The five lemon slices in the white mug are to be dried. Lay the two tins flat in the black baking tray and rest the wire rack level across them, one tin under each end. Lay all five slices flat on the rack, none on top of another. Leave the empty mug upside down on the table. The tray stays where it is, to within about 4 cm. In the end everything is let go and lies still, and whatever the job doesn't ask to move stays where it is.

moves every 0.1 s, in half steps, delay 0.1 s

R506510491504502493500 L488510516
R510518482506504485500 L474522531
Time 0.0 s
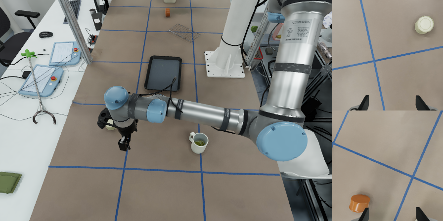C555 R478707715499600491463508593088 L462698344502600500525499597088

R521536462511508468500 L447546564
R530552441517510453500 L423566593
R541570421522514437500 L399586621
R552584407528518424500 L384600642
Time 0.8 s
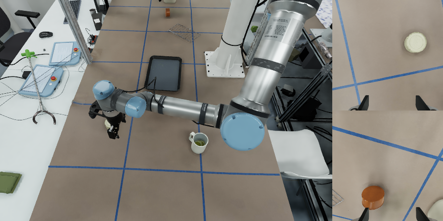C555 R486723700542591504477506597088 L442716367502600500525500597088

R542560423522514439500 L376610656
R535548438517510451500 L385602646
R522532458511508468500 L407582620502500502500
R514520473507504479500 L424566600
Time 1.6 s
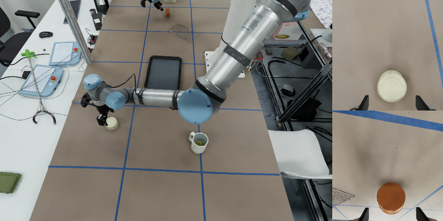C555 R493733688570571510486500599088 L420735395500600500525500597088

L496504507
L499502506
L499500504
hold
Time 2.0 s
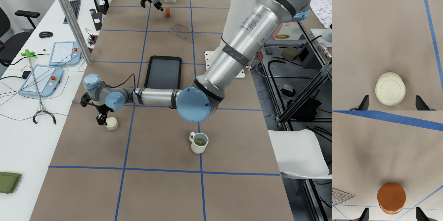C555 R493733688570570510486500599088 L419736396500600500525500597088

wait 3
R514510503 L501520496
R526520504 L501540494
R545536508500498500500 L501560494
R559550509 L501574494
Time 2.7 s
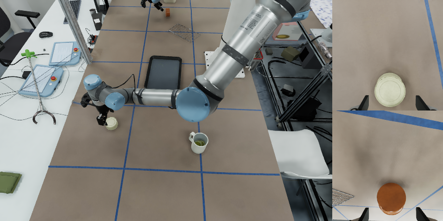C555 R494734688570571510486500599088 L419738396500600500525500597088

R559552509 L501570496
R557552509 L501564496
R548544507 L500550498
R540536505 L500540498
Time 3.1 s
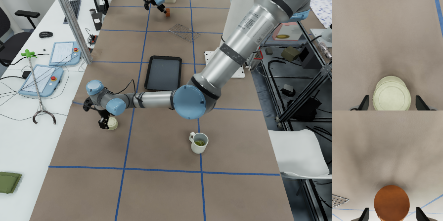C555 R501739689570570511485500599088 L419746395500600500525500597088

R530528505 L500526498
R524522503 L500516500
R516514502 L500510500
R510510500 L500506500
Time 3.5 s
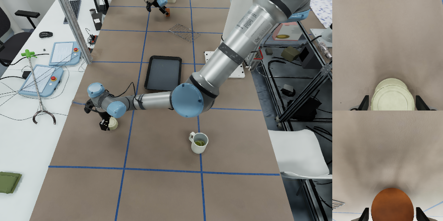C555 R504743690570570511485500599088 L419750395500600500525500597088

R506506501
R504504501
hold
hold
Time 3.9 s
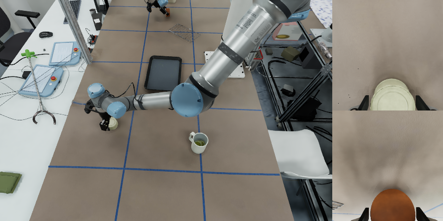C555 R505744690570570511485500599088 L419751395500600500525500597088

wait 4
R500498500500500500462 L500498500500500500462
R500498500500500500462 L500498500500500500462
R500498500500500500462 L500498500500500500462
hold
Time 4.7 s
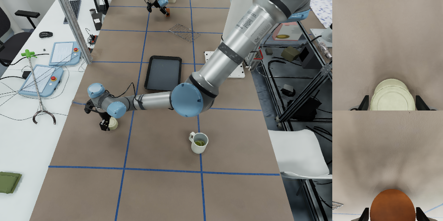C555 R506744690570570511485500599083 L419751395500600500525500597081

R498486500500500502473 L500488498500500500475
R498476500500500502477 L500476498500500500477
R498454489499498504477 L509452506500500500477
R497434479499498506477 L515432516500500500477
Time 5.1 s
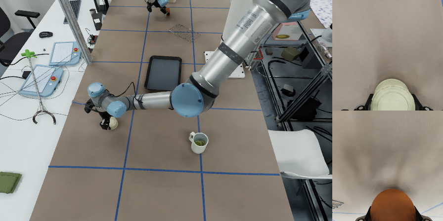C555 R506743690570571511485500599074 L419749396500600500525500597073

R494438435494496517490 L544434549
R491448393490494526490 L572442582
R488466345485492540490 L602458618
R486482308481490547490 L624474647
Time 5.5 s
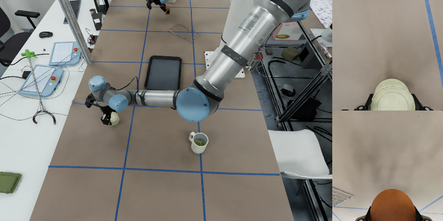C555 R505737685567574511484500599074 L422743399500600500525500597073

R486492283477488554490 L641482663
R486496271477488556490 L649486673
R486496263476488558490 L652488678
R487496259476488558490 L654490679
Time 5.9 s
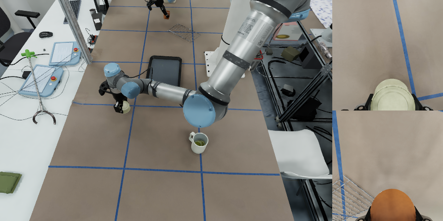C555 R503735663550586507479504598074 L437739417500600500525500597073

R486496257476486560490 L654490681
R486496257476486560490 L656490681
R486498257474486560490 L656490681
R486496257474488560490 L656490681
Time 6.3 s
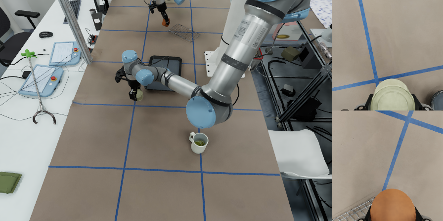C555 R501735631524597501471507595074 L457738441500600500525500597073

R484496254474488560490 L654490679
R485494252474488560490 L654490681
R485494252474488560490 L640502667
R485494252474488560490 L629514653
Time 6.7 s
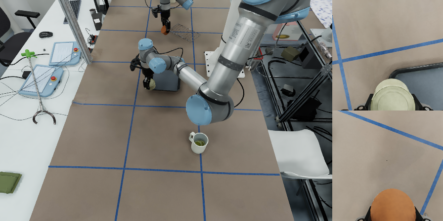C555 R499735602500600492463508593074 L476737463500600500525500597073

R484494254474488560490 L599536617
R484494254474488560490 L571554584
R484496256476488560490 L543560553
R484496256476488560490 L524560530
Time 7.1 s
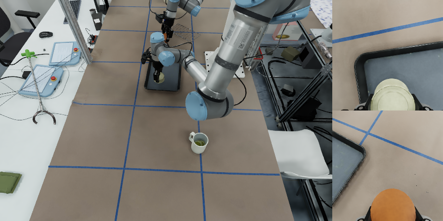C555 R497735573476595481456507590074 L489740478500600500525500597073

R486496257476486560490 L512552517
R486494257476486560490 L506542510
R489506278477488554490 L503528505
R490518299481490549490 L502518502
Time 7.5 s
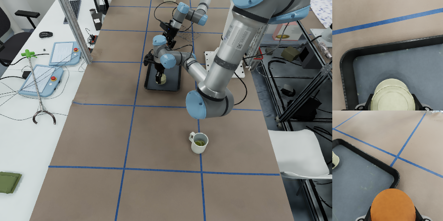C555 R495735548457586472451504587074 L491746480500600500525500597073

R494540347485492538490 L500510502
R496558390490494526490 L500506502
R497560432494496517490 L500504502
R499560461496498509490
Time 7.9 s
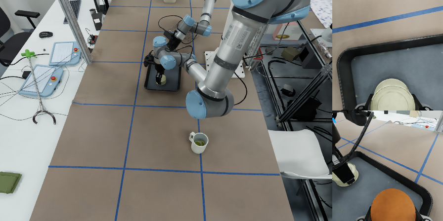C555 R493739524443573463446501584074 L491748481500600500525500597073

R499548479
R500540490
R499526494
R501516496
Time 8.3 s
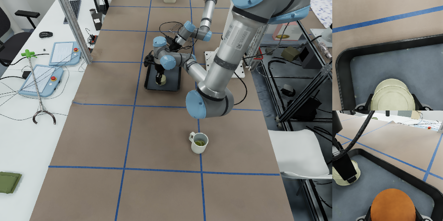C555 R493745521441571462446500584074 L491748481500600500525500597073

R501508496
R501504496
hold
hold
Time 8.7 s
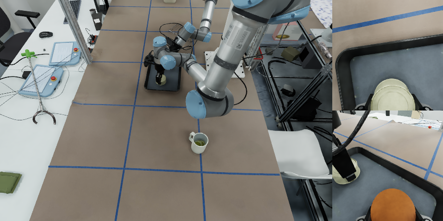C555 R493747521441571462446500584074 L491748481500600500525500597073

hold
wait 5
R500500502500500500515 L500500500500500500515
R500500502500500500515 L500500500500500500515
R501478504500500500515 L500478498498500500515
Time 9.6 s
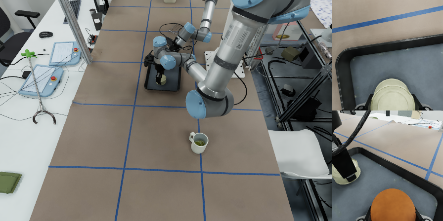C555 R493747520441571462446500584074 L491748481500600500525500597073

R501456506500500498515 L501458496498500500515
R513444534505498495514 L511442468495506495513
R525442563509496490500 L520432439494510490500
R544456613517492481500 L539438390488518481500
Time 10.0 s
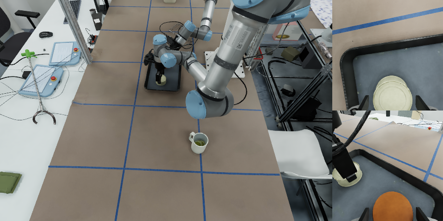C555 R494743521441571462445500584088 L492744480501600499526500597087

R563472654522490474500 L555448348483526474500
R578486688527488469500 L566458316480530469500
R588494709530486466500 L575464296477534464500
R591498720531484464500 L579466286477536464500
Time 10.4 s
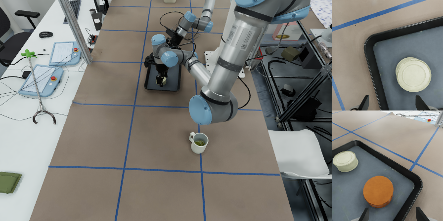C555 R501739538450579466442499582088 L497738464510599492535504594087

R595498725531484464500 L581468280476536462500
R596498727531484462500 L582468277476536462500
R598498727531484462500 L582468277476536462500
R598498727533484462500 L584466275476536460500
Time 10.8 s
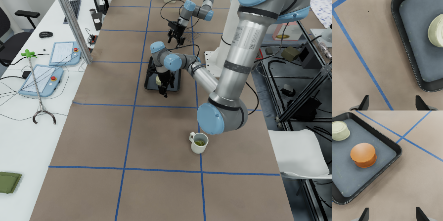C555 R511739561463589473437498578088 L506735441522596482548506588087

R598500727533484462500 L584466275476538460500
R598500727533484462500 L584466277476538460500
R598500727531484462500 L582466277476538460500
R591498712529486463500 L576470294477534464500
